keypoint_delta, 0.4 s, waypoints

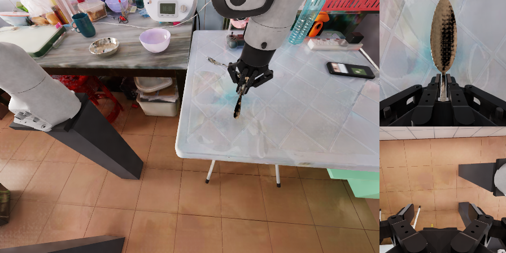R -212 142 -167, -5 100 2, -99 -5 11, 85. L 159 351 366, -4 100 1, 96 4 -29, 9. Camera 441, -3 84 54, 100 3 0

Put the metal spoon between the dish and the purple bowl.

L385461630501500500517502493
